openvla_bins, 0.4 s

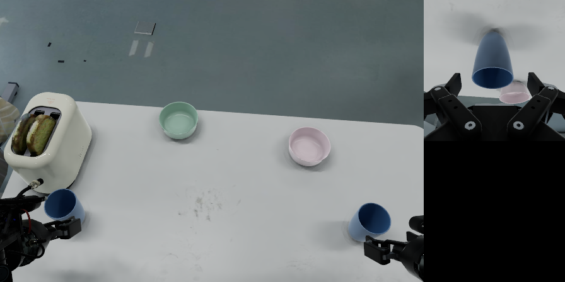R 378 209 769, -5 -3 100, -100 8 -5, 87. L -351 181 787, -6 -2 100, 99 -9 6, 87. Camera 911, 0 -51 -86

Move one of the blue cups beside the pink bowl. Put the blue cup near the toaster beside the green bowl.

128 129 134 128 128 128 255 127 130 135 128 128 128 255
